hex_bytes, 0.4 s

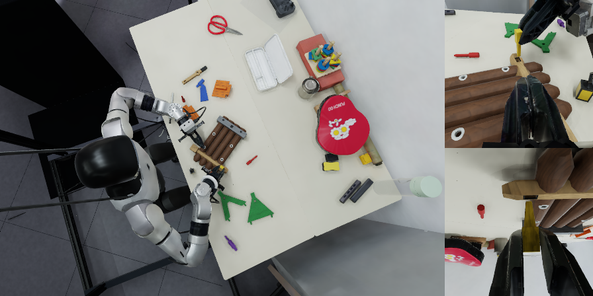R -5 968 98, 41 71 58, -82 0 58, 14. L -79 961 190, 60 17 -78, -79 0 -61, 0. Camera 1040, 0 98 19, 100 0 0

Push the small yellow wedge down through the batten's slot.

8007FA805800800800FFF800800800800800800FFF
